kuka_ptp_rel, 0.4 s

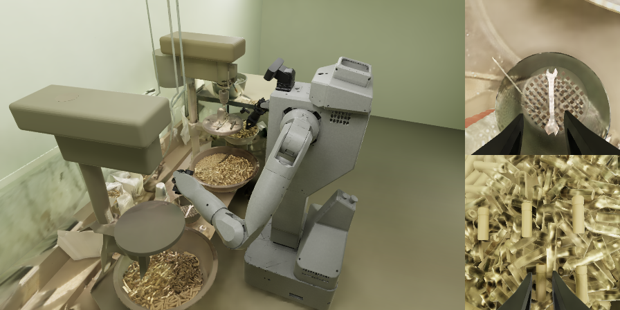R joints 44 -65 -27 117 -80 -51 -19, 431 -501 258, 48 1 -88, 5 -100 2, 19. L joints 17 38 -31 -97 -20 31 68, 550 163 157, 18 -43 -89, -98 -15 -13, 38. Camera -145 1185 1240, 31 -76 -56, -93 -38 0

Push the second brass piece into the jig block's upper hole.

R: PTP_REL {A1 1.30, A2 1.19, A3 -2.96, A4 1.18, A5 0.26, A6 -0.65, A7 0.78}
R: GRIP(20.3)
L: GRIP(37.8)
